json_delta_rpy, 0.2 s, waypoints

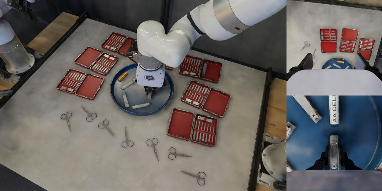R 81 -45 28, 0 -1 -100, 25 -97 1, 13. L 19 273 337, 8 9 -99, 99 7 8, 89. Camera -358 -215 703, 50 23 -83, 40 -91 -1

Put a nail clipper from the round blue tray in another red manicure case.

{"right": {"position": {"x": 3.0, "y": -7.5, "z": 26.0}, "rotation": {"roll": 0.6, "pitch": 0.2, "yaw": -0.9}, "grip": 0.00}}
